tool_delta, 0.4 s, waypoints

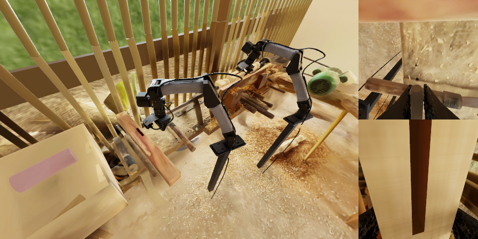R 512 545 1112, -20 95 25, -62 -32 72, 76. L -92 590 532, 6 99 -14, -62 15 77, 15. Camera 723, 0 70 72, 100 0 0

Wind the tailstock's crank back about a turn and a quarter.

R501499497499500500459 L503498489503505500517
